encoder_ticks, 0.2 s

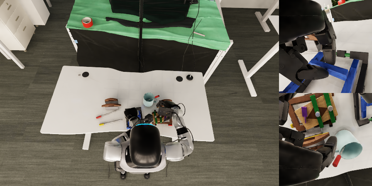R joints -14 -36 11 -9 -27 20 39, 286 -129 124, -23 45 -86, 94 33 -8, 100, tips -5 22 130, -8 141 125, -44 44 62. L joints -22 1 -54 15 61 75 0, 295 48 45, 13 11 -99, -98 -12 -14, 12, tips 18 -73 127, 17 -88 130, -33 -36 59. Camera -133 37 1129, 50 -3 -87, -1 -100 2
1892,1637,2179,1944,1745,2279,2492,100,-5,22,130,-8,141,125,-44,44,62,1803,2060,1433,2219,2742,2905,2043,12,18,-73,127,17,-88,130,-33,-36,59

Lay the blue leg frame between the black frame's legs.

1892,1637,2179,1944,1745,2279,2492,100,-5,22,130,-8,141,125,-44,44,62,1802,2060,1434,2226,2717,2901,2057,0,18,-74,127,17,-88,130,-33,-36,59
